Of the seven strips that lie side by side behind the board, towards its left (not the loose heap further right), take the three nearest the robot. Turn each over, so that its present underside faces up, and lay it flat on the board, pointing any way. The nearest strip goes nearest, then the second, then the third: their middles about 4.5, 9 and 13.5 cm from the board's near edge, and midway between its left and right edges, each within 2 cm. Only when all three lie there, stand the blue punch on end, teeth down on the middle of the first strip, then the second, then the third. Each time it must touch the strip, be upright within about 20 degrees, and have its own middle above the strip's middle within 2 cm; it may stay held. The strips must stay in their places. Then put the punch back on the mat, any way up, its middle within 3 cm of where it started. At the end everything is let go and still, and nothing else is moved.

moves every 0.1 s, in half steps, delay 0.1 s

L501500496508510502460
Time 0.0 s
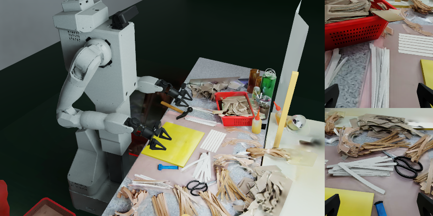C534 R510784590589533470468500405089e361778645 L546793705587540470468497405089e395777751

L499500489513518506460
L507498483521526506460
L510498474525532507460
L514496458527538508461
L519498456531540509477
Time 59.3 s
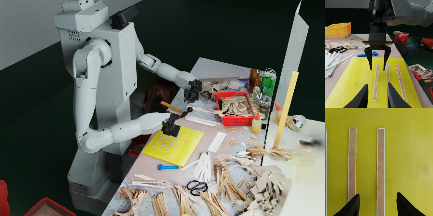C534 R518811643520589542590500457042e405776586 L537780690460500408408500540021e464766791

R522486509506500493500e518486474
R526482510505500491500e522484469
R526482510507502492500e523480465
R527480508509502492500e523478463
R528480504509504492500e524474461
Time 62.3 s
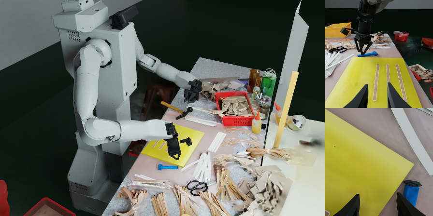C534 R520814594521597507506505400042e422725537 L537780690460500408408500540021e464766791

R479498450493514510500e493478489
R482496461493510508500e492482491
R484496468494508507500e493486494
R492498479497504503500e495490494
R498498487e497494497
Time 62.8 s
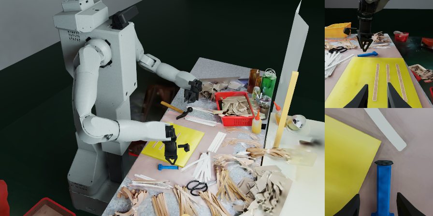C534 R515814587514599501498501400042e421721535 L537780690460500408408500540021e464766791

R501498490
R500498494
R500498494
R500498494
R502498494
R501500496
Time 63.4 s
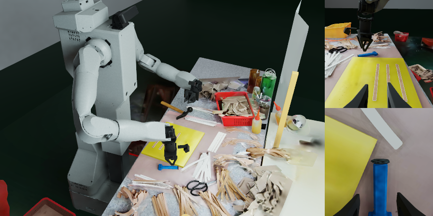C534 R515814586514599501498501400042e420721535 L537780690460500408408500540021e464766791

hold
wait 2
R504506499
R506510500
R508514502
R508514507
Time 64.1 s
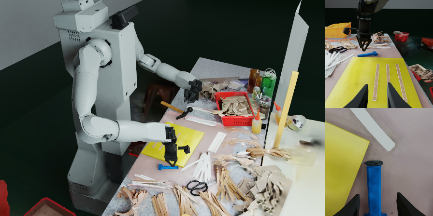C534 R516815583514599499497500400042e421721535 L537780690460500408408500540021e464766791

R509512511e520494502
R505514510e518494501
R509510505
R516506503
R508506507
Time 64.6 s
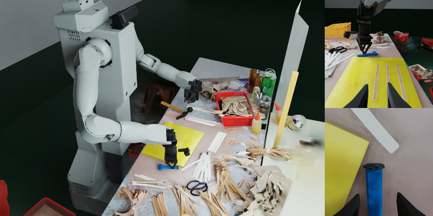C534 R516819584513599499497500400042e423721536 L537780690460500408408500540021e464766791

R504510507
R504512507
R505514506
R504516507
R502518509
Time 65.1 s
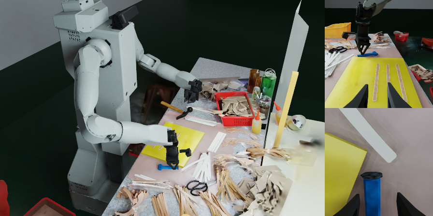C534 R518821584514599499497500400042e424721536 L537780690460500408408500540021e464766791

R500516508
R500514508
R502514507
R502514507
R502514509
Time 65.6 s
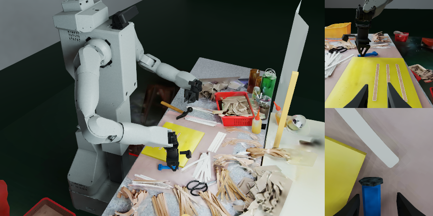C534 R518824584514599499497500400042e425723537 L537780690460500408408500540021e464766791

R502514509
R502514507
R502514509
R500500500
hold
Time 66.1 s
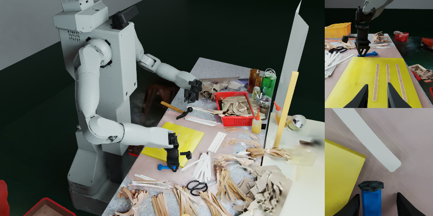C534 R518825584514599500497500400042e426723537 L537780690460500408408500540021e464766791

hold
R501502504
R501502504500500500460
R499502502500500500460
R499502502500500500473
R498502499500500500481
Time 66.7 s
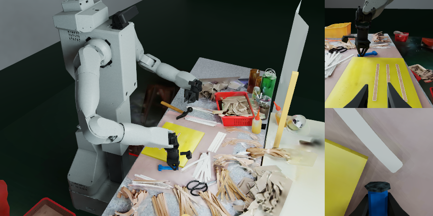C534 R519825584514599500497500400020e426723537 L537780690460500408408500540021e464766791

R498502499499500502481
R498502499499500502481
R500496500
R501492498
R500476500
R500464500
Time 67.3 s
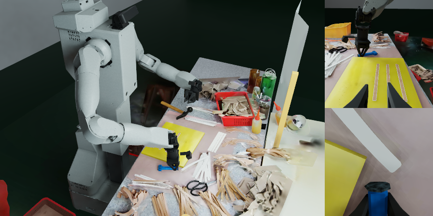C534 R518824584513599499497500400020e423722536 L537780690460500408408500540021e464766791

R500444508506494487490
R505428510508492473490
R494416521510490465490
R483416535513486462490
R472418565517482457490
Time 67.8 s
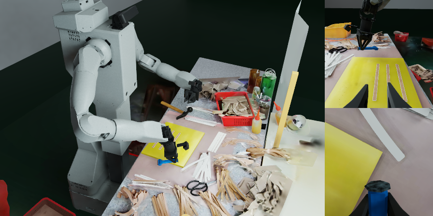C534 R518806591539591510509508401020e412716533 L537780690460500408408500540021e464766791

R469424576516482453490
R456438598519480449490
R452444607522480448490e429502502
R447456614522478448490e439516507
R448458626524476440490e453528511
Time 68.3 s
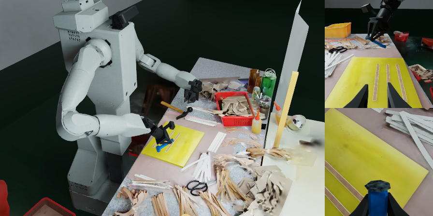C534 R511793611568567529527513405020e399714531 L537780690460500408408500540021e464766791

R441466635525474437490e466542517
R436474644527472437490
R442490631526474441490e491574531
R451500623524476449490
R464508600522480448490e508588544
